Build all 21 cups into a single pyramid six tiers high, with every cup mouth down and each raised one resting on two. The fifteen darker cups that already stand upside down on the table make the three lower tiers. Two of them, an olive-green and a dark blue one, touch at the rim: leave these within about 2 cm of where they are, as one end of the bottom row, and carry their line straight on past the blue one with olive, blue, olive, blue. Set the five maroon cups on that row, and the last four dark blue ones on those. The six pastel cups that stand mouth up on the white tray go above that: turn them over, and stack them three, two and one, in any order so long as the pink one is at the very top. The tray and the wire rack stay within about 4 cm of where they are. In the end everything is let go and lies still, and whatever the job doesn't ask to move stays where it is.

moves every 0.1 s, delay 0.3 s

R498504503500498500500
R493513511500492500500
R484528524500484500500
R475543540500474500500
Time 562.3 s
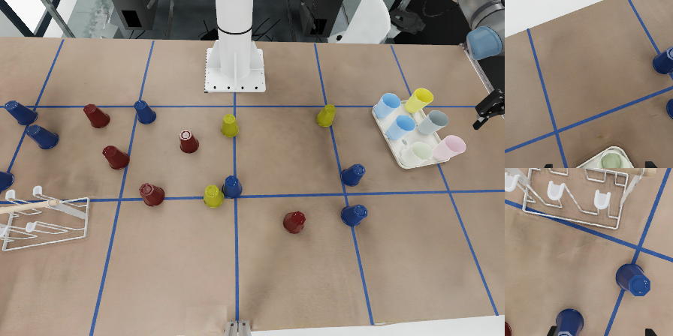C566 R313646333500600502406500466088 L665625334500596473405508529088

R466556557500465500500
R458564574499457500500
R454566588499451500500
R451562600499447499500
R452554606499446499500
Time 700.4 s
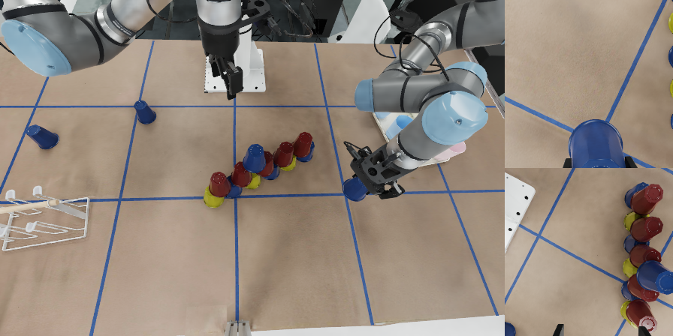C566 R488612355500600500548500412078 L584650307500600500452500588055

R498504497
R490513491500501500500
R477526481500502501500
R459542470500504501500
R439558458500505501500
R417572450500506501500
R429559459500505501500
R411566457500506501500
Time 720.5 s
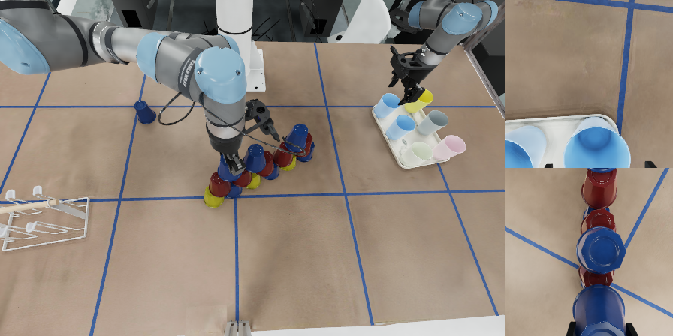C566 R491645319500600500547499412054 L648673408500600500485500599087

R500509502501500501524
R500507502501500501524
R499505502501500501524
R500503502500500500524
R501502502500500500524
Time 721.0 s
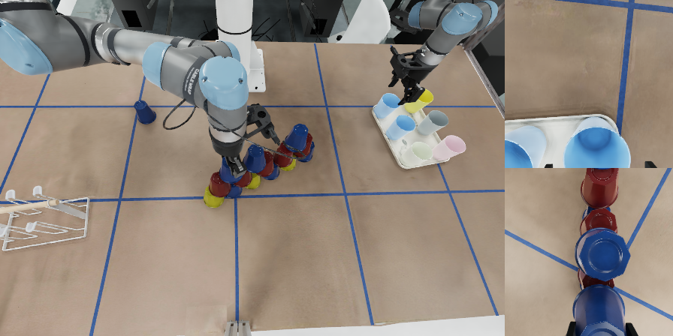C566 R492649319500600500547500412054 L648673408500600500485500599087

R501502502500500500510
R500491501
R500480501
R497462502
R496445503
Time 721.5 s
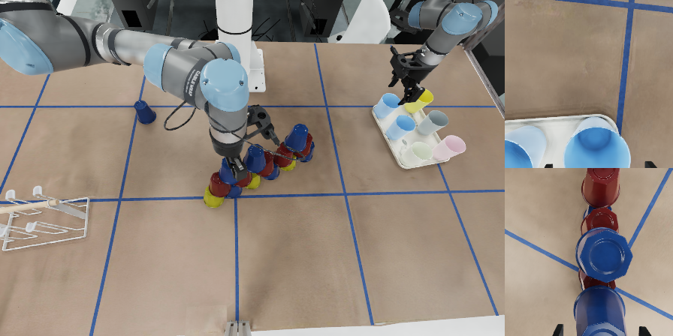C566 R492650319500600500547500412078 L648673408500600500485500599087

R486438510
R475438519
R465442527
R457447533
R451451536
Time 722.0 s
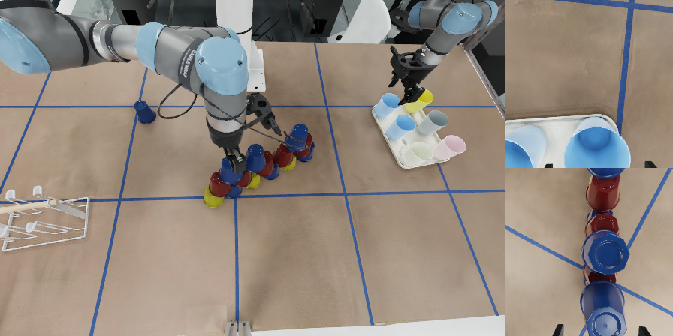C566 R491639321500600500547500412078 L648673408500600500485500599087

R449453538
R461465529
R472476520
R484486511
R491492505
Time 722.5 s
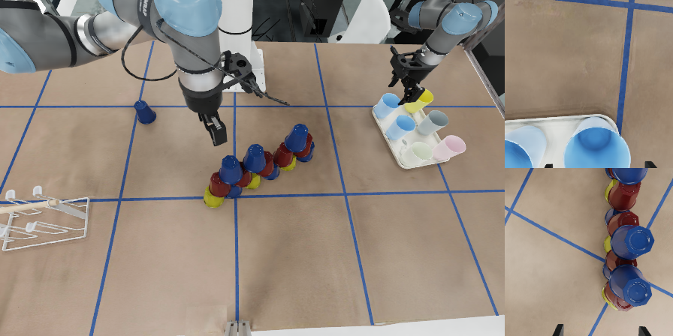C566 R479624331500600500547500412078 L648673408500600500485500599087

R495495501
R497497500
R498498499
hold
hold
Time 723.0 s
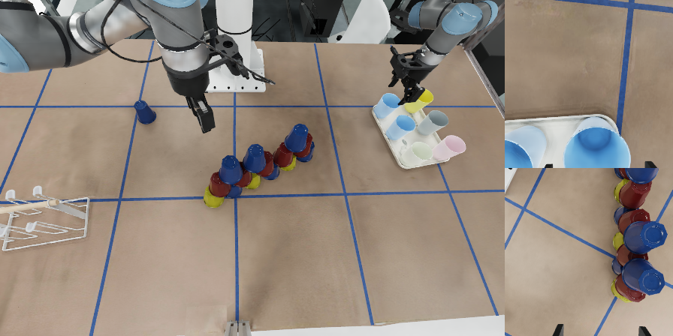C566 R474619335500600500547500412078 L648673408500600500485500599087

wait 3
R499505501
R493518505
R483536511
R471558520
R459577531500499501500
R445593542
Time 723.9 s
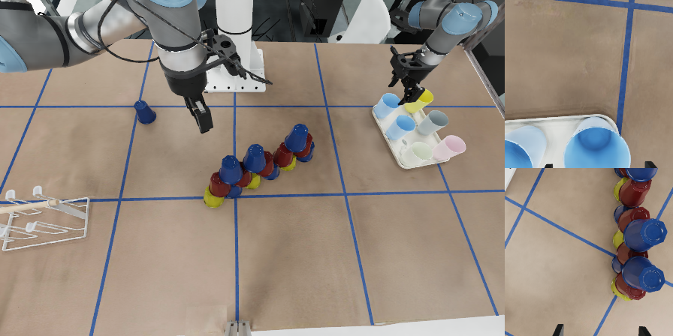C566 R473620335500600500547500412078 L648673408500600500485500599087

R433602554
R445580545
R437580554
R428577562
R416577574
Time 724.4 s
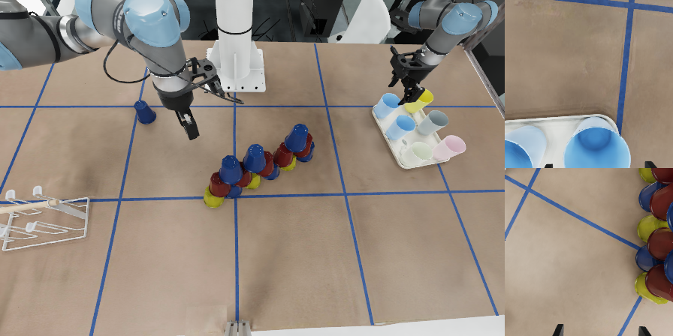C566 R458646346499600500548500412078 L648673408500600500485500599087

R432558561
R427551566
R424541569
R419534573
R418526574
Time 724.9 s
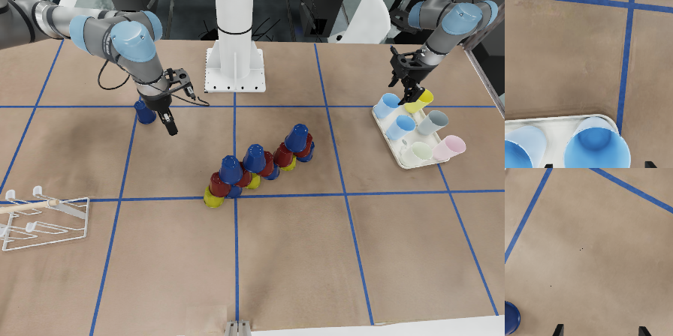C566 R439666363499600500548501412078 L648673408500600500485500599087

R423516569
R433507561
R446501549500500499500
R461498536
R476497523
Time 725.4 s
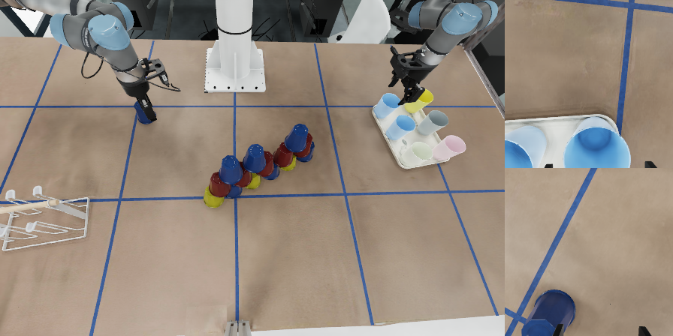C566 R413677386499600500548501412078 L648673408500600500485500599087

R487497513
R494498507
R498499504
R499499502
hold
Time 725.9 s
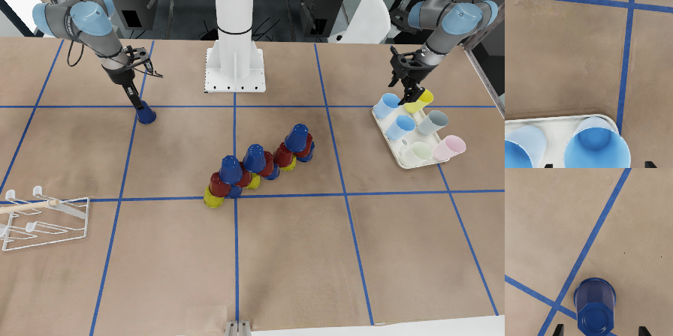C566 R404677395499600500548500412078 L648673408500600500485500599087

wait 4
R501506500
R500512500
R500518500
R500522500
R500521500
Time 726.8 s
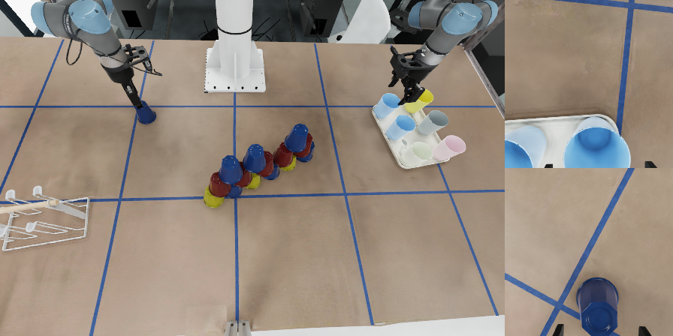C566 R404677395500600500548500412078 L648673408500600500485500599087

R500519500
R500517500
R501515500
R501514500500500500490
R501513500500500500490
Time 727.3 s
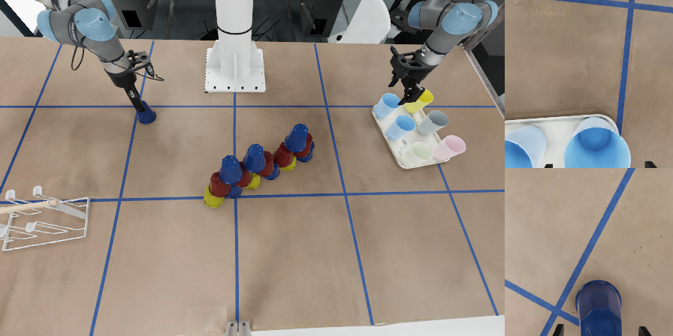C566 R404682395500600500548500412078 L648673408500600500485500599087

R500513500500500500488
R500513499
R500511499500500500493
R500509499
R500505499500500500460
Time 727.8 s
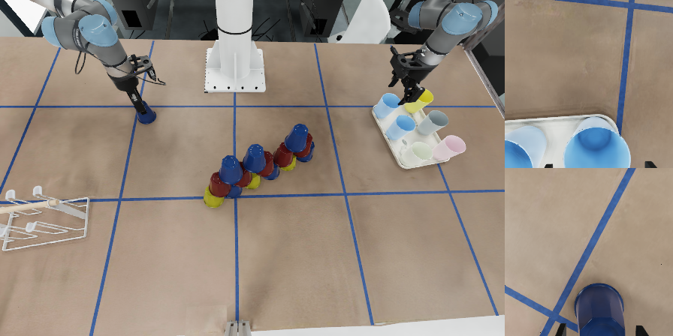C566 R404686396500600500548500412068 L648673408500600500485500599087

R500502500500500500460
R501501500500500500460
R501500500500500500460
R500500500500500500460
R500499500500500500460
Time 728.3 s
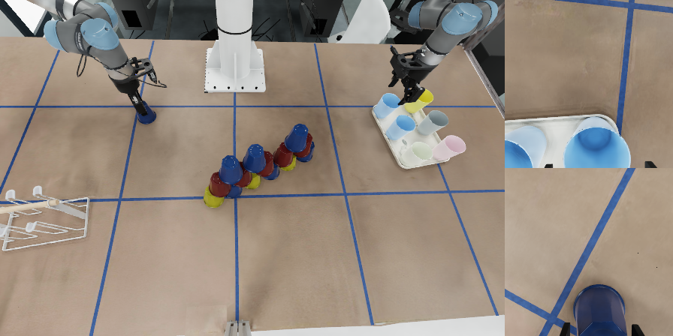C566 R404688396500600500548500412062 L648673408500600500485500599087

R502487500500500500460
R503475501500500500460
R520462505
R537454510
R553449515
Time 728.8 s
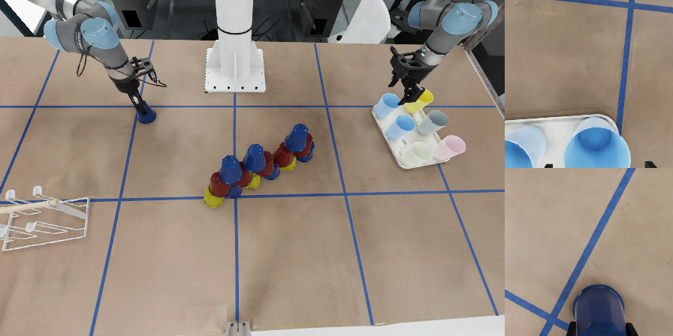C566 R404687396500600500548500412054 L648673408500600500485500599087

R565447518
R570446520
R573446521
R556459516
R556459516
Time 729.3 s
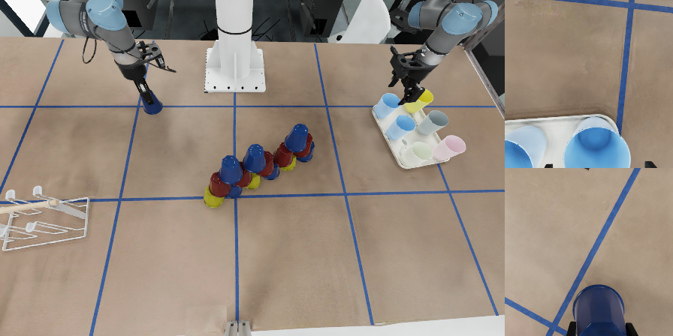C566 R415674398500600500548500412054 L648673408500600500485500599087

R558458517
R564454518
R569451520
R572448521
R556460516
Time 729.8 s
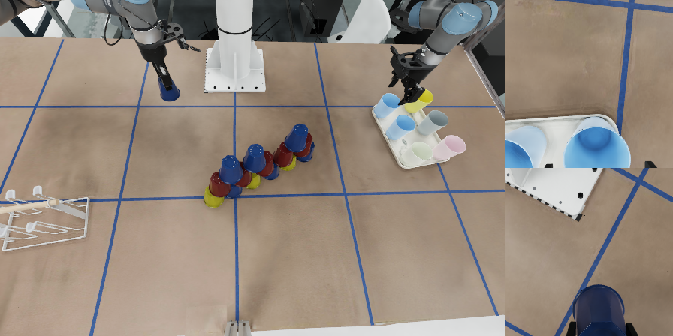C566 R434660403500600500548500412054 L648673408500600500485500599087

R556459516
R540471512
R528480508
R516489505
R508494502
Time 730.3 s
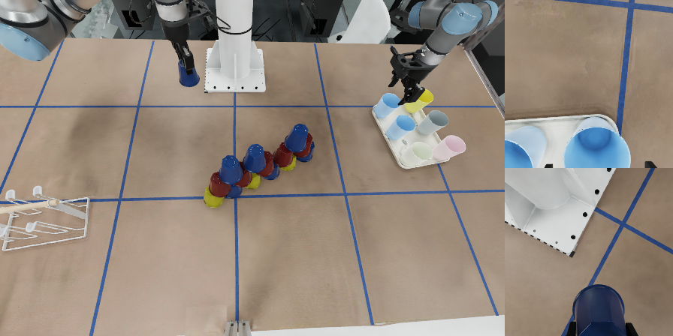C566 R454647409500600500548500412054 L648673408500600500485500599087

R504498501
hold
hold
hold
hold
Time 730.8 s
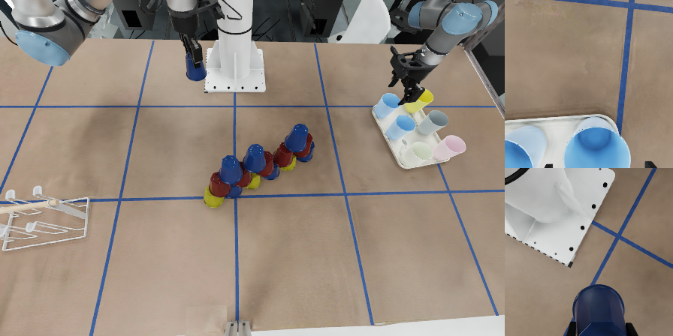C566 R459643410500600500548500412054 L648673408500600500485500599087

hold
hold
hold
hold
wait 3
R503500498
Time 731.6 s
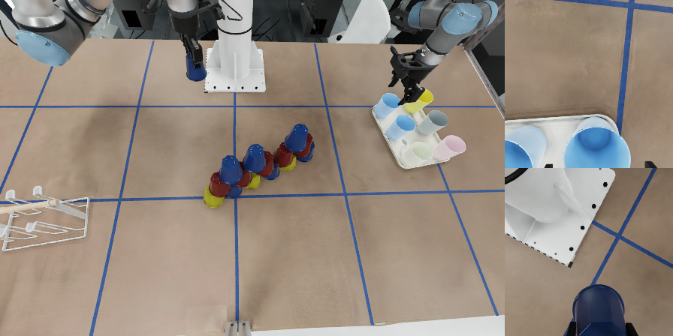C566 R459643410500600500548500412054 L648673408500600500485500599087

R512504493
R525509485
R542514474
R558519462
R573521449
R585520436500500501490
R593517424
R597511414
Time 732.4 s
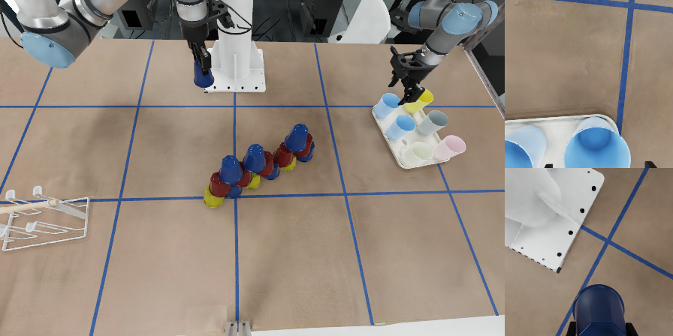C566 R468646404500600500548500412054 L648673408500600500485500599087

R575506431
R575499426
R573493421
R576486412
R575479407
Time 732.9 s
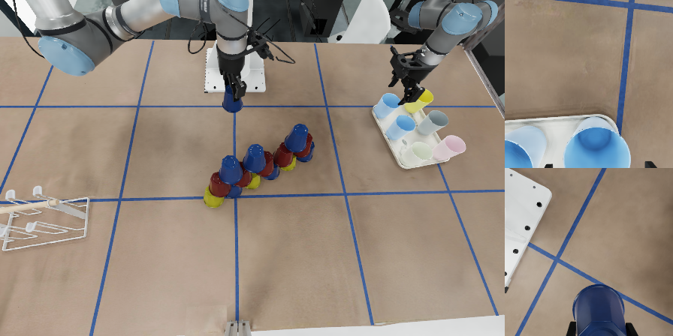C566 R493652383499600500548500412054 L648673408500600500485500599087

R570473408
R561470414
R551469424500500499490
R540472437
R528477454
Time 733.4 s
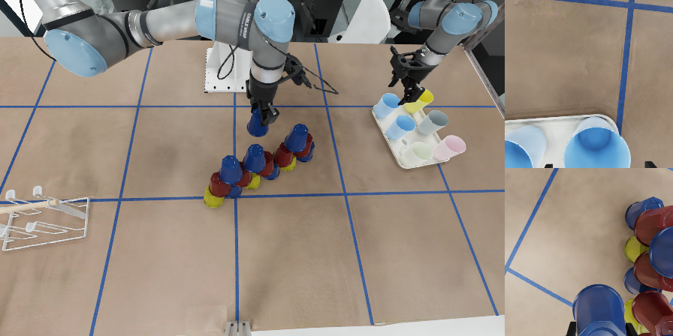C566 R514648357499600500548501412054 L648673408500600500485500599087

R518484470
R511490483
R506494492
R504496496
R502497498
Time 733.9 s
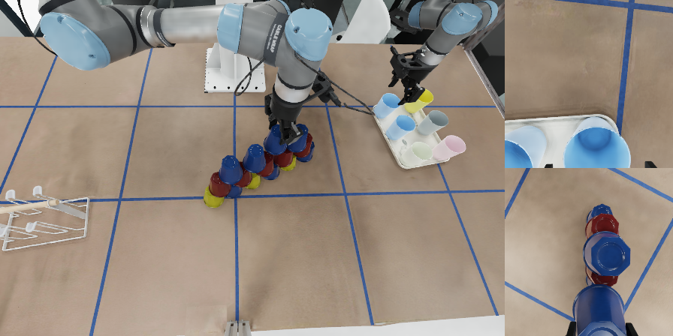C566 R525641339499600500548500412054 L648673408500600500485500599087

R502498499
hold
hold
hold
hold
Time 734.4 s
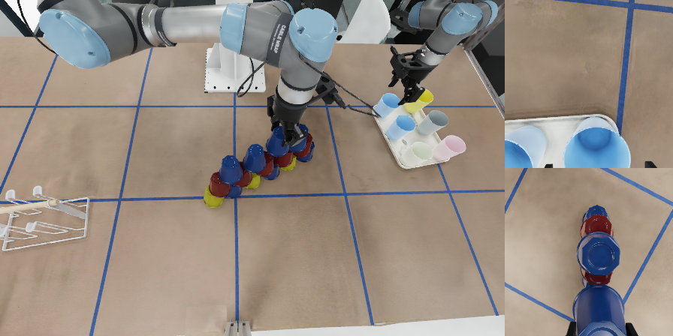C566 R526640337499600500548500412054 L648673408500600500485500599087

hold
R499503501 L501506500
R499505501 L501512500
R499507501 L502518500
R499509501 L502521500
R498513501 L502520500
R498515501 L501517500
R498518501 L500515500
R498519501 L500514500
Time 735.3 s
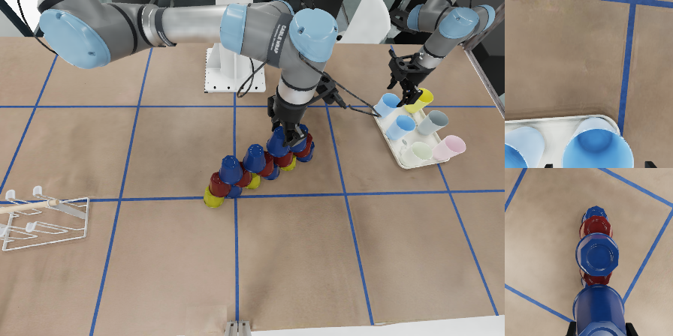C566 R527640337500600500548500412054 L648677408500600500484500599087

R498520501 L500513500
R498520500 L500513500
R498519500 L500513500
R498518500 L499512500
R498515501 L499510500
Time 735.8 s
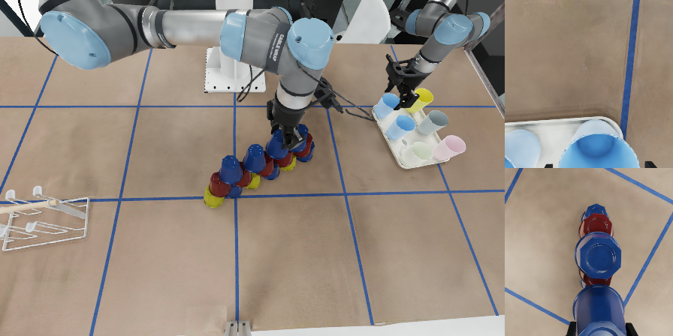C566 R527644337500600500548500412054 L649681408500600500484500599087

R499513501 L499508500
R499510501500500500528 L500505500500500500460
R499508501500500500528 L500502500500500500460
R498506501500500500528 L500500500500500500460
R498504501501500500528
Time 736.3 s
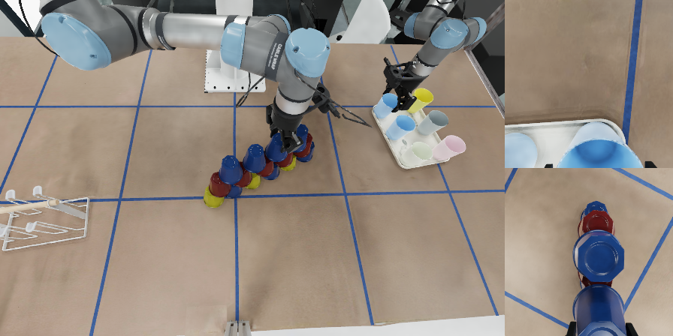C566 R527648337500600500548500412054 L649685408500600500484500599087

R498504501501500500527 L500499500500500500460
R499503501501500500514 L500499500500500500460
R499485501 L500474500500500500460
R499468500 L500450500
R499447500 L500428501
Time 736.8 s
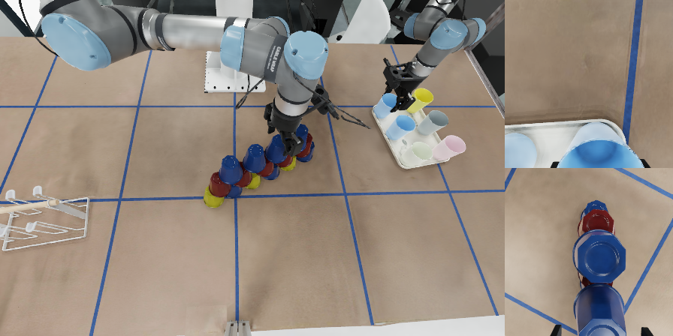C566 R526649337500600500548500412082 L649685408500600500484500599077

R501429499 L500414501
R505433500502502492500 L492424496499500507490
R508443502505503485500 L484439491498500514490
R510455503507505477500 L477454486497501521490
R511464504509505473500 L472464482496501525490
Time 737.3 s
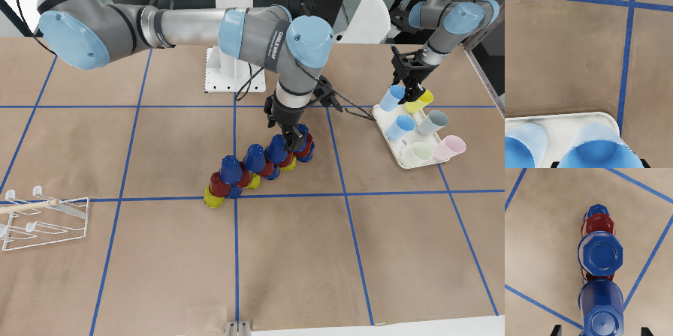C566 R526638337500600501548501412082 L649667407500600500484500599077

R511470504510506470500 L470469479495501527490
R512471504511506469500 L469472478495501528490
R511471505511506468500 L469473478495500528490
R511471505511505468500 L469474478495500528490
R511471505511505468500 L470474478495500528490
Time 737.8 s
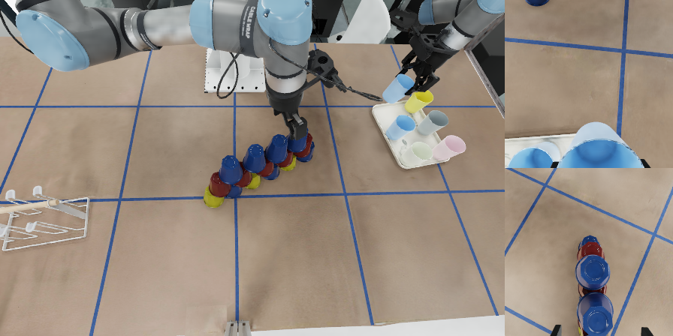C566 R529627338523597507543497410082 L642656403480598497485500599077

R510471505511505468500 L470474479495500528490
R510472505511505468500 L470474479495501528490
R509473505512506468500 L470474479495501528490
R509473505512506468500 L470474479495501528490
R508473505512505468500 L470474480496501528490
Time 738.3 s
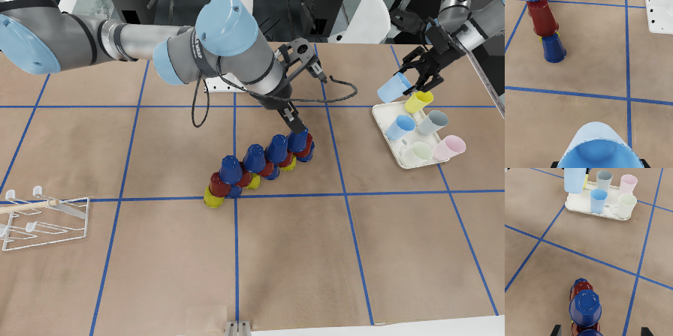C566 R534619340555582515536493407082 L632648396452587492484500599077

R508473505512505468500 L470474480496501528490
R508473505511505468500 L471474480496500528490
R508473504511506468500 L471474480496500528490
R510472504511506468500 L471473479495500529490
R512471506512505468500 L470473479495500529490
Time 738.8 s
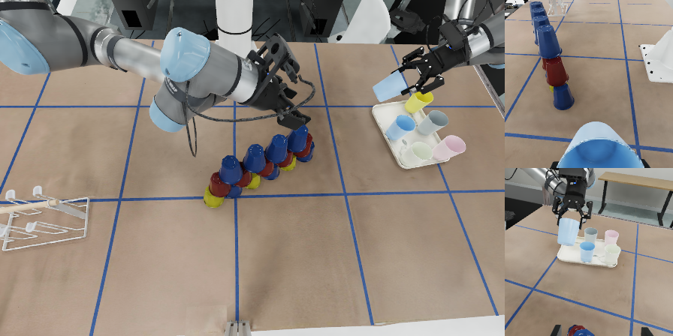C566 R537612341580557519528493404082 L622640390428569489485500599077

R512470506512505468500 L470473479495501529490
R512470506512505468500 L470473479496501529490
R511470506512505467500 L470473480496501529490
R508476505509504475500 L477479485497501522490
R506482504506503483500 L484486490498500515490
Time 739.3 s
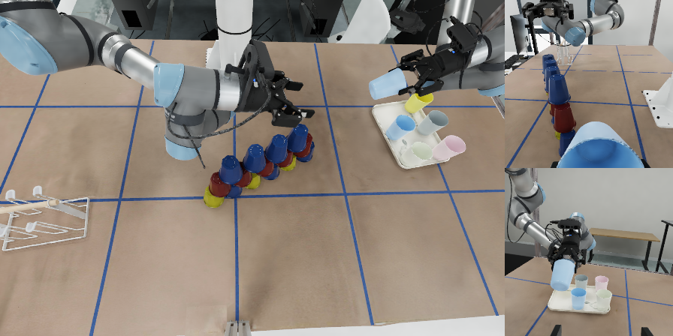C566 R540605342595526518520496402082 L613632383412544486484501599077

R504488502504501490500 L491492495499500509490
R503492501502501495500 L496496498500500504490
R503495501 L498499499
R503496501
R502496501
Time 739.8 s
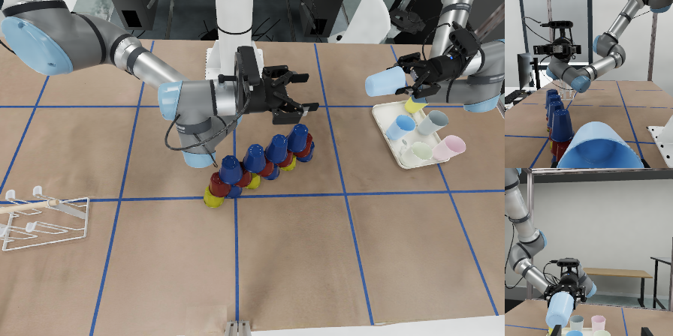C566 R541599343599502515515500401082 L607626379404525485485500599077

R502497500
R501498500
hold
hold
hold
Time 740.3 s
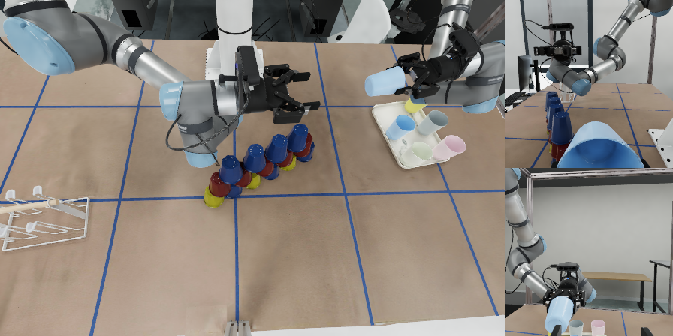C566 R542598343599500515515500401082 L606626379404524485485500599077

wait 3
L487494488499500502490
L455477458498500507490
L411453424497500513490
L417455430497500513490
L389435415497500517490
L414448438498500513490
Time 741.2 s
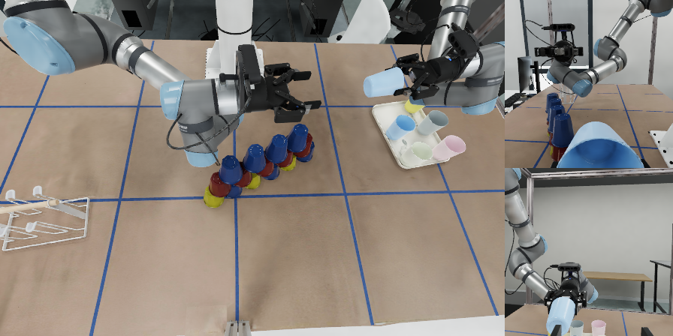C566 R542598344599500515515500401082 L603624376404522485485500599077

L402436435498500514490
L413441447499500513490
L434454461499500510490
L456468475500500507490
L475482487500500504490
